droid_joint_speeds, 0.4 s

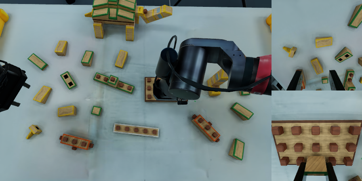R joints -72 -45 77 -95 -57 68 -16, 315 -117 48, 3 0 -100, 0 -100 0, 31. L joints -23 71 -13 -118 64 88 -18, 279 333 152, 0 0 -100, 94 -34 0, 47. Camera 154 0 623, 29 0 -96, 2 -100 1

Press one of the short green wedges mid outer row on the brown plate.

[0.02, 0.04, 0.02, 0.08, 0.02, -0.05, -0.03, 1.00, 0.00, 0.00, 0.00, 0.00, 0.00, 0.00, 0.00, 0.00]
